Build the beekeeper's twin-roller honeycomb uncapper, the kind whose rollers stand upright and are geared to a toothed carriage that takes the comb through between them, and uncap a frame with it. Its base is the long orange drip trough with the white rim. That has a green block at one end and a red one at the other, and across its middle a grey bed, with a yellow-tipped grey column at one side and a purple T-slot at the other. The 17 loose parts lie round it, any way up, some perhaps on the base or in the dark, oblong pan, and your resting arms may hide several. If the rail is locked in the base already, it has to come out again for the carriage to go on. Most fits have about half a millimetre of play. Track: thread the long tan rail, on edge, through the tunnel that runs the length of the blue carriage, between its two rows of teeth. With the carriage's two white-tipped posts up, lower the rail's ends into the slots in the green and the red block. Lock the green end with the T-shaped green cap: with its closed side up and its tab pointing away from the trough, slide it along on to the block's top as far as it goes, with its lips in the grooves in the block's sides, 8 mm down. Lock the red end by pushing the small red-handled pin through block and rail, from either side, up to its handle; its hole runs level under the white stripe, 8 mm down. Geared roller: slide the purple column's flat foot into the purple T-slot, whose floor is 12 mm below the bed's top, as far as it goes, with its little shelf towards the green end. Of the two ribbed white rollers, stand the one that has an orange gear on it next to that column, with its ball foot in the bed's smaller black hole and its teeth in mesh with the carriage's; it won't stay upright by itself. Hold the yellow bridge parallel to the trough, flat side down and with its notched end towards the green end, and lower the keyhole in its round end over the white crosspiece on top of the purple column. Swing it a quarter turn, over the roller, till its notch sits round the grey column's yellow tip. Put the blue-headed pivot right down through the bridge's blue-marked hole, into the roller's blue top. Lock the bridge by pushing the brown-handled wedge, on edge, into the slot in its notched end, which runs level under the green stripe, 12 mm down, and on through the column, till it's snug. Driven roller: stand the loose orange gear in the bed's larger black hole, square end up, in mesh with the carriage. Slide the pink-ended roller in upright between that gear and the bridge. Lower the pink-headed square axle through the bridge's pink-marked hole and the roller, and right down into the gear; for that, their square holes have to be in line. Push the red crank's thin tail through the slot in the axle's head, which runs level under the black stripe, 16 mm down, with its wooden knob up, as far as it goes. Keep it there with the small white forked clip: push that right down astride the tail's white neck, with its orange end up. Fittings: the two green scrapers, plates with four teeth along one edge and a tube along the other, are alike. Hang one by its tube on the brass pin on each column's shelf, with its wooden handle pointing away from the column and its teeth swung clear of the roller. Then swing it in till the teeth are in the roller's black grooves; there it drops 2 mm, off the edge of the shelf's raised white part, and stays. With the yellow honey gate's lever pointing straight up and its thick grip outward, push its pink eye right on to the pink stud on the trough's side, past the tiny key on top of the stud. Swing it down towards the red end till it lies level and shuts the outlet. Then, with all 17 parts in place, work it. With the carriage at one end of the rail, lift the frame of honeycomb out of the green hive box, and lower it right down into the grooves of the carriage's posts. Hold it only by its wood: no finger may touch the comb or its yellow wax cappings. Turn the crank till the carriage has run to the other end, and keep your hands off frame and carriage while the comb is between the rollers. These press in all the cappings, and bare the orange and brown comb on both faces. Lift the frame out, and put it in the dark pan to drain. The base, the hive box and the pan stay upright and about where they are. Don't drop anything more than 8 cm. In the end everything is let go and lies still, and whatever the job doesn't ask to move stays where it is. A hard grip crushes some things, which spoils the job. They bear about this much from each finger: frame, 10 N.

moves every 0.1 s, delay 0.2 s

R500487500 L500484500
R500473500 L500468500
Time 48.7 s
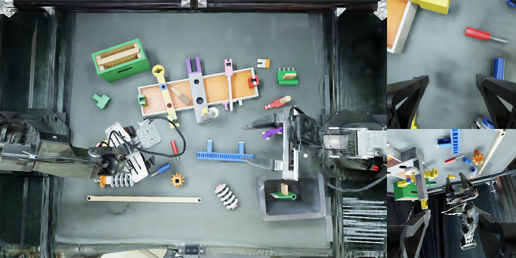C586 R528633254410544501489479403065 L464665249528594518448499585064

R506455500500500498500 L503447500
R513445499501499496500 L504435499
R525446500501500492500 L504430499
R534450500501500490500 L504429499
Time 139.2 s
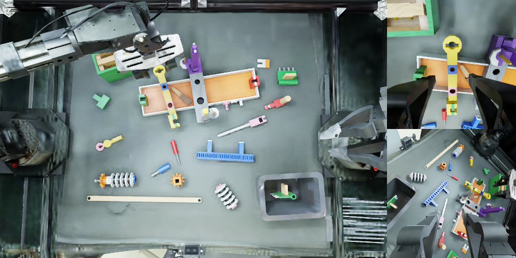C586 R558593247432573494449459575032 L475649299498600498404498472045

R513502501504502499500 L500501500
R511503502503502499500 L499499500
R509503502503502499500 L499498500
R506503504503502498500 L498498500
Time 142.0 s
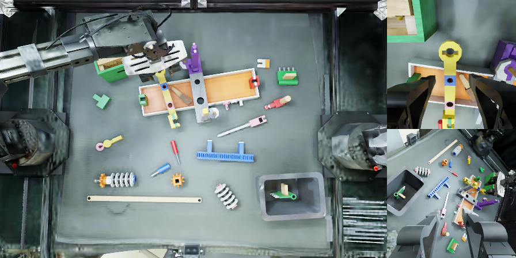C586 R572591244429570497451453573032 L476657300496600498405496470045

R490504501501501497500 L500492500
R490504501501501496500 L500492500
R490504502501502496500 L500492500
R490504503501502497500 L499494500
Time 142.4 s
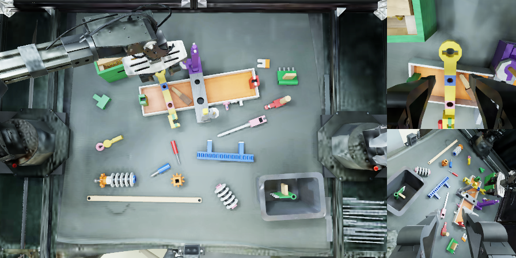C586 R572591244429570497451453573032 L476657300497600498405496470045

R490504502502502497500 L500496500
R490504503502502497500
R490504501502501496500
R491505501502501496500
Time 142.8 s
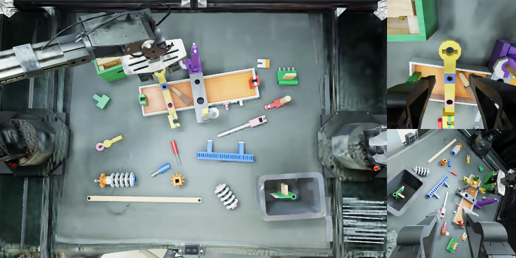C586 R571591245428570498452452573032 L476655300497600498405497470045

R491505501501501496500
R491505501501501496500
R491504502501502497500
R490504503502502497500
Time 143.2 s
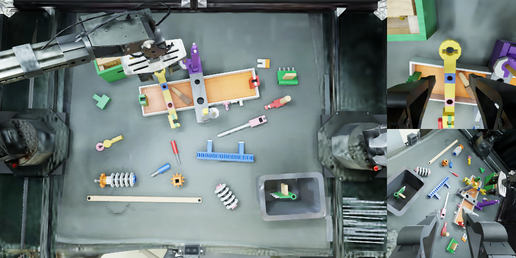C586 R572591244429570497451453573032 L476655300498600498405497470045

R490504502502501497500
R490504501501501497500
R490504501501502496500
R490504502501502496500
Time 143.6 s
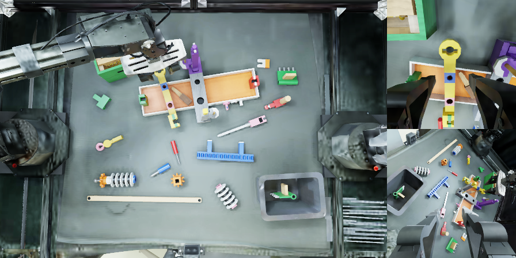C586 R571591245429570498451453573032 L476655300498600498405497470045

R491504502502502497500
R491504502502502497500
R490504501502501496500
R491505501502501496500
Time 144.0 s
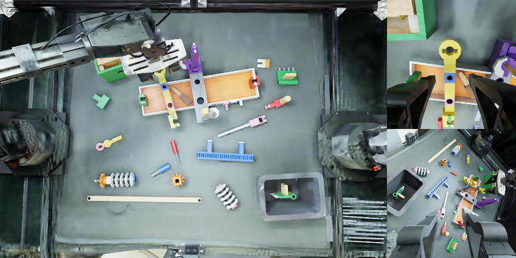C586 R571591245428570498452453574032 L476655300498600498405497470045

R491504502501502496500
R491505502502502496500
R490504503502502497500
R490504501502501497500
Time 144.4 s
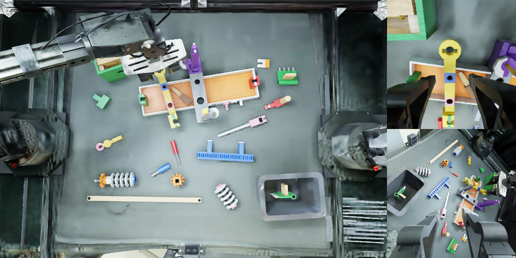C586 R571591245429570498452453574032 L476655300498600498405497470045

R490504501501501496500
R490504501501501496500
R490504503501502497500
R490504503501502497500
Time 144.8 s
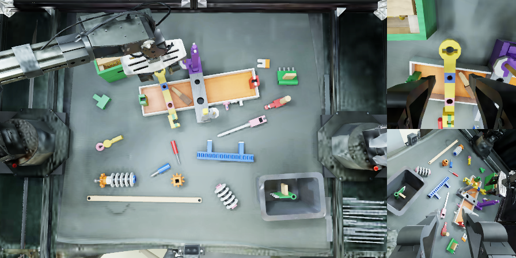C586 R572591244429570497451453573032 L476655300498600498405497470045

R490504502501502497500
R490504502501502496500 L500502500
R490504502502502496500 L500505500
R491504502502501496500 L499506499
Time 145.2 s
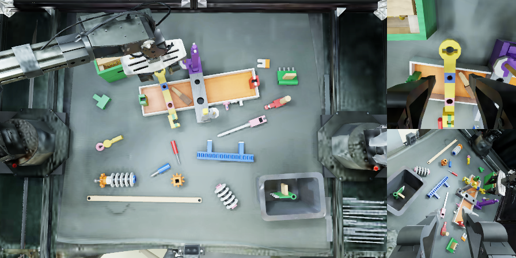C586 R571591245428570498452452573032 L476655300498600498405497470045

R490504501502500497500 L499508498
R490504502502502497500 L499510498
R490504503501502497500 L498510499
R491505501501501496500 L499511499
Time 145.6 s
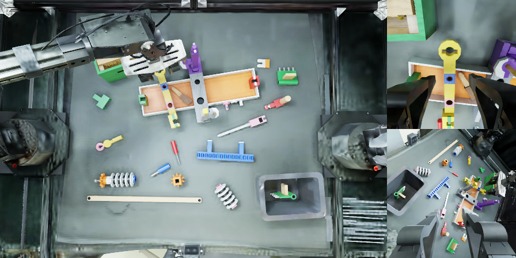C586 R571591245428570498452452573032 L476656300498600499405498470045

R491505502501502496500 L498512498
R490504503502502496500 L498514498
R490504502502501496500 L498515498
R490504501501501496500 L498515498
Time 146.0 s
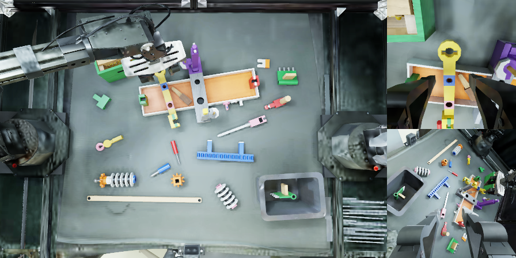C586 R571591245429570498451453573032 L476658300499600499405499470045

R490504501501502497500 L498514498
R490504502502502497500 L498515498
R490504501502501497500 L498515498
R491505501502501496500 L498515498
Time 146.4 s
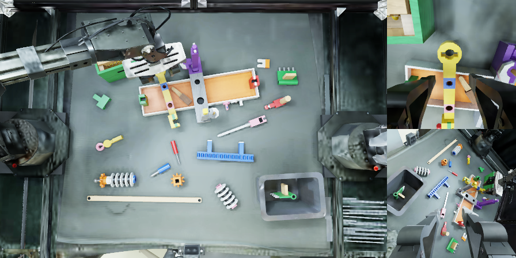C586 R571591245428570498452453574032 L476660299499600499405499470045

R491505502502502496500 L498513498
R491505502501502496500 L498513498
R491505501501501496500 L498514498
R490504502502501496500 L498514498
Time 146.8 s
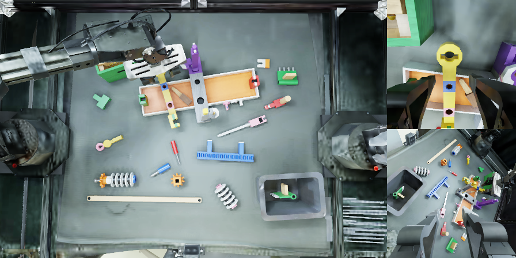C586 R571591245429570497451453573032 L476662300499600499405499470045

R490504503501502497500 L497513498
R490504502501502497500 L498512498
R490504502501502497500 L498511498
R490504502502502496500 L498511498
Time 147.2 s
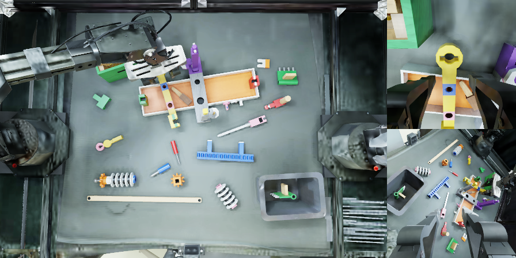C586 R571591245429570498451453573032 L476664300499600499405499470045

R490504501502501496500 L497511498
R491505500502500496500 L497510498
R490504502501502497500 L497510497
R490504502501502497500 L498509498
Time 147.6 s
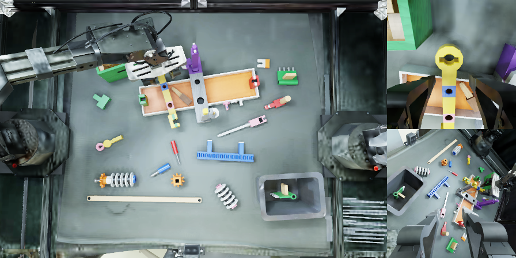C586 R572591245429570498451452573032 L476665299499600499405499470045

R490504502501502496500 L498509498
R491505502502502496500 L498506498
R491504502502502497500 L499505498
R490504501502501496500 L499504499
